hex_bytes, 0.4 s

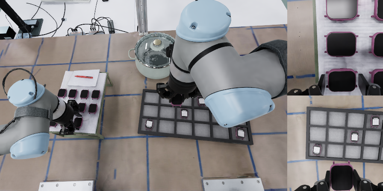R 85 488 205, 0 100 0, 100 0 -2, 38. L -322 658 174, 0 100 0, 6 0 100, 57. Camera 813, -5 91 41, 100 5 0

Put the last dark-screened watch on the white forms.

800800800800800800C8F9237DE5D1805814800000
